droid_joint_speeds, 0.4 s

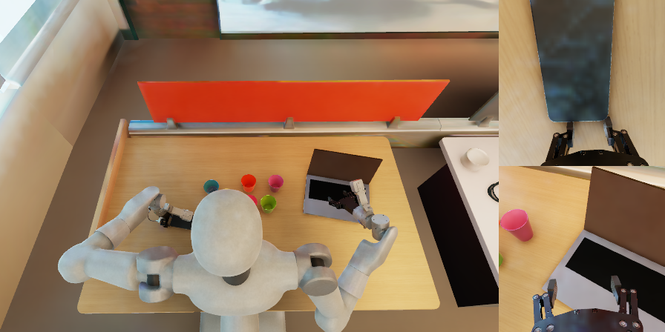R joints -21 22 49 -111 -4 37 73, 348 -440 204, 75 30 -59, 36 -93 -1, 71. L joints -35 65 66 -95 15 17 -63, 327 349 15, 0 -1 -100, -98 19 0, 39. Camera -139 -29 1341, 50 -2 -87, -3 -100 0

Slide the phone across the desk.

[0.00, 0.00, 0.00, 0.00, 0.00, 0.00, 0.00, 0.00, 0.00, -0.01, 0.02, -0.05, 0.00, 0.06, 0.00, 0.41]
